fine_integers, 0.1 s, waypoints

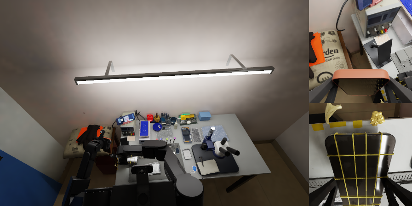R 363 172 37, 3 -9 -100, 100 -6 3, 74. L 454 308 203, 65 -23 -73, -35 -94 -1, 70. Camera -124 -50 1196, 70 -4 -72, -7 -100 -2
36283,17184,3730,22340,20909,-602,7350,45400,30755,20317,27703,-4994,11011,6977

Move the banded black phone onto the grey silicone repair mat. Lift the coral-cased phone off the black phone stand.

36172,17105,3715,22369,20954,-602,3334,45370,30782,20290,27717,-4948,10928,2879
